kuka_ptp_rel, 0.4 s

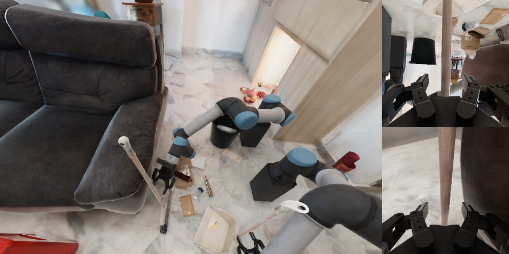R joints -155 -15 48 -175 -55 -18, 747 409 335, 33 79 -51, 89 -44 -11, 60. L joints -124 -38 93 -76 -138 -18, 285 584 267, 26 -94 -23, 96 28 -5, 60. Camera 631 708 1177, -3 -68 -74, -100 -4 8

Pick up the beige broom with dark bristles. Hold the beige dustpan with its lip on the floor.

R: PTP_REL {A1 0.11, A2 0.21, A3 -0.77, A4 0.53, A5 -0.09, A6 0.09}
L: PTP_REL {A1 -0.20, A2 -0.45, A3 0.62, A4 -0.24, A5 -0.19, A6 -0.11}
L: GRIP(60.0)
